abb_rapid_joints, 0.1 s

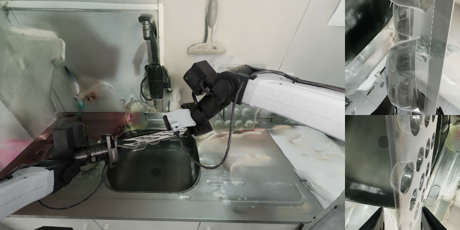R joints 41 95 94 -59 -5 -77, 300 -18 362, 31 40 -86, 79 39 47, 35. L joints -1 60 23 10 49 -105, 282 167 301, 57 -76 -30, 61 16 78, 18. Camera -60 17 693, 80 1 -60, 2 -100 1
T_ROB_R: MoveAbsJ [41.3,95.3,94.2,-58.9,-5.2,-76.6], vmax, fine, tool0;
T_ROB_R: g_MoveTo 35.2;
T_ROB_L: MoveAbsJ [-1.2,59.5,23.0,10.0,48.5,-105.1], vmax, fine, tool0;
T_ROB_L: g_MoveTo 17.7;

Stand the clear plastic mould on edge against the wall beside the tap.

T_ROB_R: g_MoveTo 36.0;
T_ROB_L: MoveAbsJ [-1.0,59.7,24.5,12.4,52.6,-107.3], vmax, fine, tool0;
T_ROB_L: g_MoveTo 0.0;
